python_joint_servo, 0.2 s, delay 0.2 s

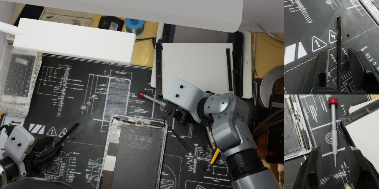R joints -57 -49 42 14 18 31 59, 323 -111 47, 15 53 -83, 96 -28 -1, 30. L joints 18 21 14 -35 -13 42 -43, 190 144 17, 62 -54 -57, -49 -83 25, 25. Camera 121 -73 819, 27 5 -96, 19 -98 0
right.servo_j([-1.000, -0.848, 0.726, 0.236, 0.315, 0.533, 1.034])
right.gripper.move(0.030)
left.servo_j([0.308, 0.370, 0.237, -0.614, -0.234, 0.738, -0.748])
left.gripper.move(0.025)

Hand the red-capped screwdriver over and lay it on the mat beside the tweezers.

right.servo_j([-0.998, -0.848, 0.725, 0.236, 0.315, 0.533, 1.034])
left.servo_j([0.241, 0.399, 0.291, -0.725, -0.302, 0.917, -0.735])
left.gripper.move(0.026)
